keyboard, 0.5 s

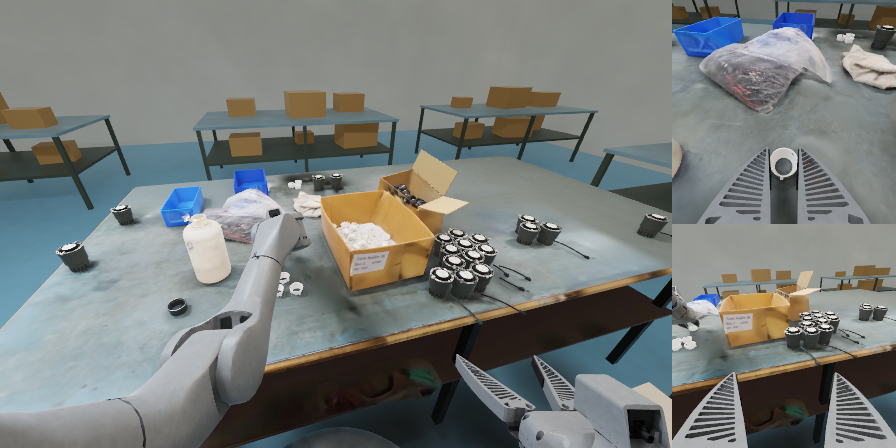R 273 426 273, -2 38 92, 100 3 1, 119. L -213 543 757, -34 65 68, 89 0 45, 36. Base. Camera 570, 0 50 86, 100 -1 0

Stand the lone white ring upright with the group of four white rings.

L> r28 s32 i1 x8
